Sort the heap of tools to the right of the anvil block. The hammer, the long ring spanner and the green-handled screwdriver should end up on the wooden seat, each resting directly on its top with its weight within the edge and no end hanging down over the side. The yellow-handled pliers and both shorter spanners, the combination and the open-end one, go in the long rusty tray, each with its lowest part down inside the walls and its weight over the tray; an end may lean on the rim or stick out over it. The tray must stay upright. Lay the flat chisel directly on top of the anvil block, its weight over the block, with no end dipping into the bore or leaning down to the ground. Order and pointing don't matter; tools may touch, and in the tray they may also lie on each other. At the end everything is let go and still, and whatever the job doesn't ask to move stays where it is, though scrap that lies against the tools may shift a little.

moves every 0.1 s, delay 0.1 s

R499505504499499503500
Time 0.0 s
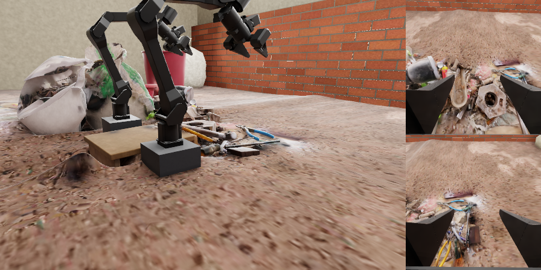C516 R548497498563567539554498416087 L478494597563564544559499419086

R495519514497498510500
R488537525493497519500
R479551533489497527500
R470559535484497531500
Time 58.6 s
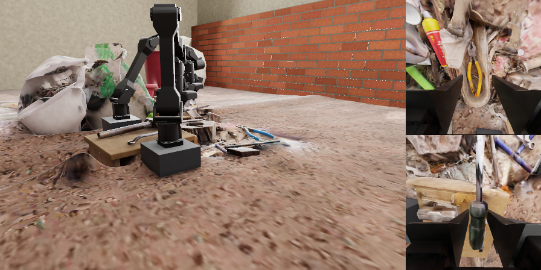C516 R466553511499600496573498431028 L479553629504599512563507423055

R445505478499502502490
R448505474498502502490
R452505471498502501490
R458504469498503501490
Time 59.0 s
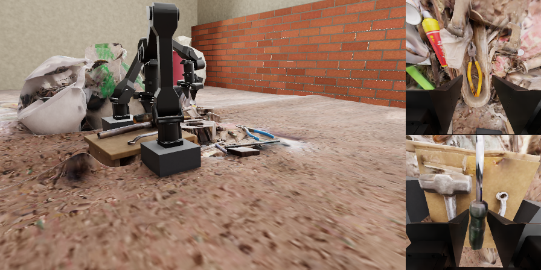C516 R447555502498600495571498430028 L479553629504599512563507423055

R464504468498503501490
R471504469498502501490
R477504472498501500490
R483503476
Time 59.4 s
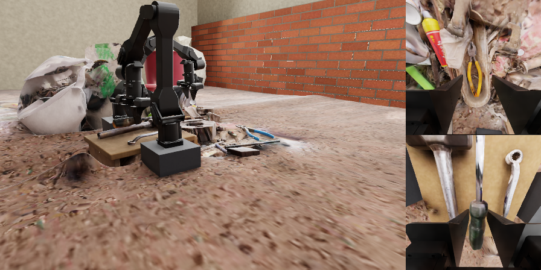C516 R434557490497600493569497428028 L479553629504599512563507423055

R488502482
R493501490499501500490
R497501496
hold
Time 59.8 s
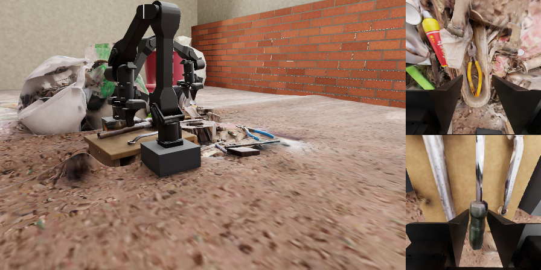C516 R430557484498600492569496427028 L479553629504599512563507423055

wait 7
L503501497500502500500
L511502488500508500500
L522505474499517500500
L532507459499525500500
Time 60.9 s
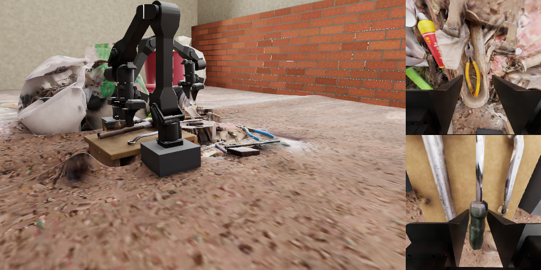C516 R430557484498600492568496427028 L482554626504599512557507418055

L538509445499532500500
L540511432499539501500
L538512420499545501500
L534513409499549500500
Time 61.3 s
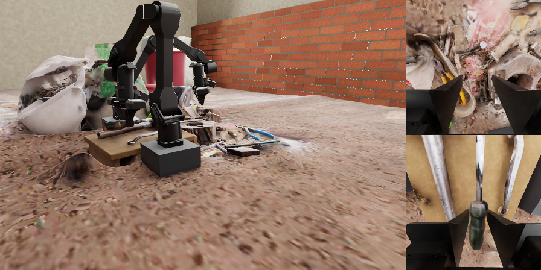C516 R430557484498600492568496427028 L499558598509599505505505400055

L527514400498552500500
L516515393498555500500
L505515390498557499500
L493515390498557499500
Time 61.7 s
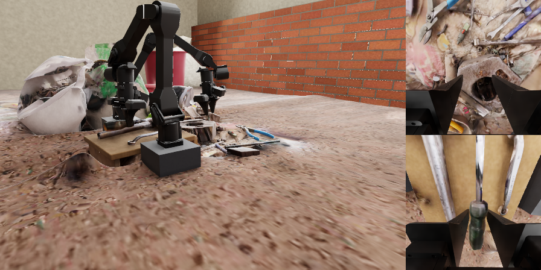C516 R430557484498600492568496427028 L507564556510599494435502424055

L481514393498557498500
L470513399498556498500
L461513407498554498500
L455512418497551498500
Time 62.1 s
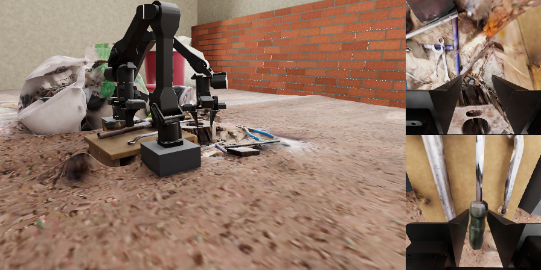C516 R430557484498600492568496427028 L496569516503599485400502493055

L452510430497546498500
L452509444498541498500
L500500500500500500500
L500500500500500500500
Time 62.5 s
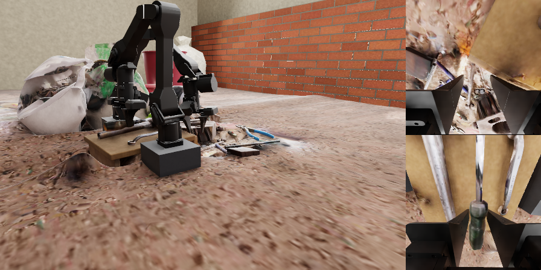C516 R430557484498600492568496427028 L492569507513599500408512537051

L493501496498503503500
L492500493503510500500
L495501498498502503500
L495501496498501503500
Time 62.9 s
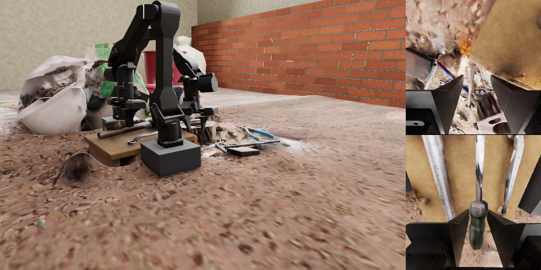C516 R430557484498600492568496427028 L492569507511599496407511536052

L496502497
L497502497
L497502497
L498502498
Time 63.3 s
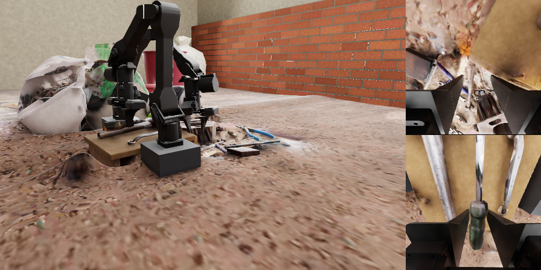C516 R430557484498600492568496427028 L493569507510599496408511536052

L498501498
L497501499
L499501499
L499502499
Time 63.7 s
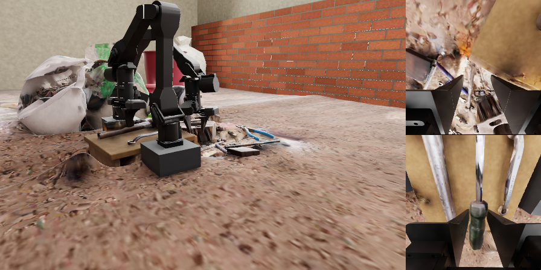C516 R430557484498600492568496427028 L493569507509599495408510537052

L498502499
L498501499
L497501499
L500501499
L507501500499499501500
L517500501498497502500
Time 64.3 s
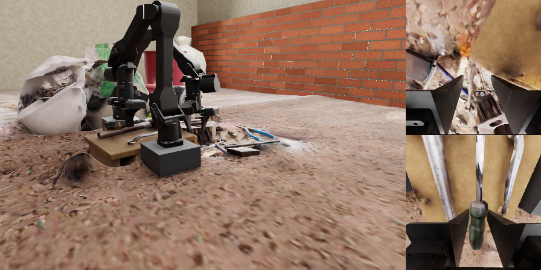C516 R430557484498600492568496427028 L493569507507600494407509537053

L527500504497496502500
L535499508497496501500
L538501512497496502500
L541502516496495502500
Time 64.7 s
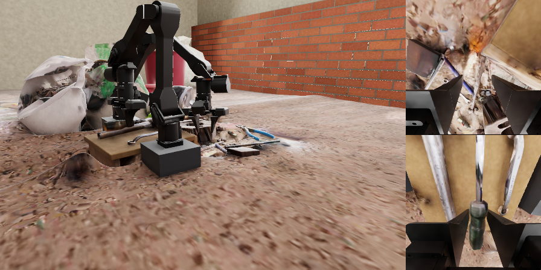C516 R430557484498600492568496427028 L505570510504599490405507531054

L542503520496494502500
L541504524496494501500
L538505526496494501500
L534506527495495501500
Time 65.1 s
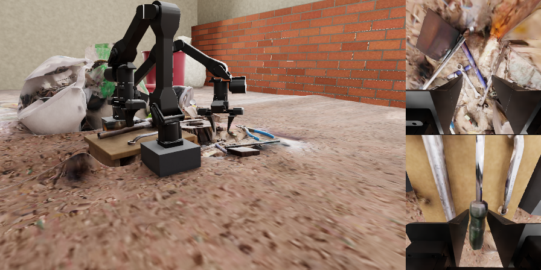C516 R430557484498600492568496427028 L522572519503599485403506522054

L529507528496495501500
L524507526496495501500
L518506523497496501500
L512505517498497500500
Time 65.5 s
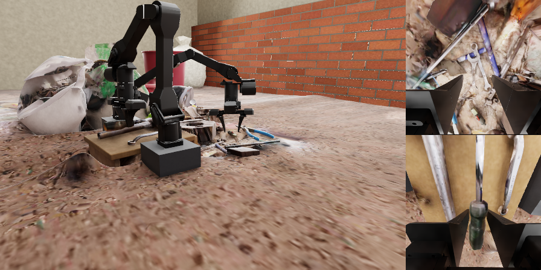C516 R430557484498600492568496427028 L531575529503598480401506515054

L507503510
L503502504
hold
hold
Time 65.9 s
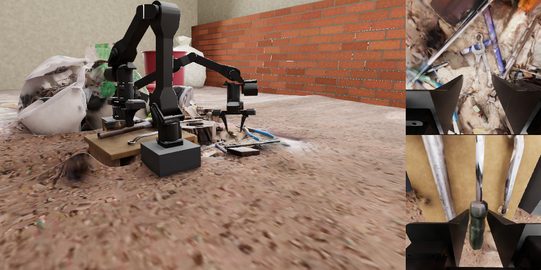C516 R430557484498600492568496427028 L533576532503598479401506513054

hold
hold
R500502501 L501504500499500500472
R500505500 L501508499498500501472
R500505500 L500508498499500501486
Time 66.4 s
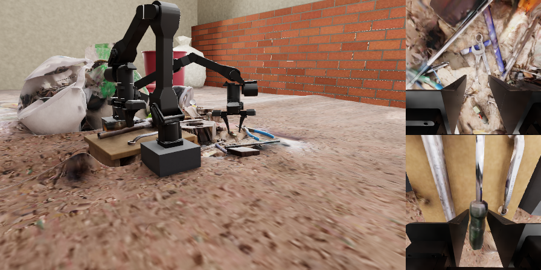C516 R430558484498600492568496427028 L533577532503597477401506513018

R499505500 L500507500499500500508
R499506500 L500509499
R500505499 L500508500
R500505500 L500507499
